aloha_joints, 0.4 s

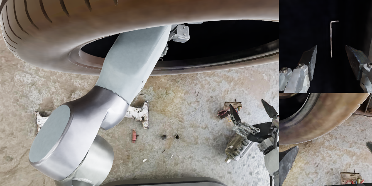R joints -113 72 28 122 12 -14 3, 304 -212 213, 81 11 -58, 13 -99 -2, 101. L joints 23 -84 15 -51 46 30 84, 477 26 98, -16 -11 -98, -99 -2 16, 46. Camera 304 201 849, 4 -16 -99, -1 -99 16
[0.400, -1.470, 0.266, -0.893, 0.803, 0.532, 1.467, 0.45, -1.975, 1.261, 0.485, 2.125, 0.217, -0.242, 0.054, 1.00]

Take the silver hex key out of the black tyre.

[0.339, -1.504, 0.332, -0.745, 0.718, 0.509, 1.442, 0.44, -1.975, 1.261, 0.485, 2.125, 0.217, -0.242, 0.054, 1.00]
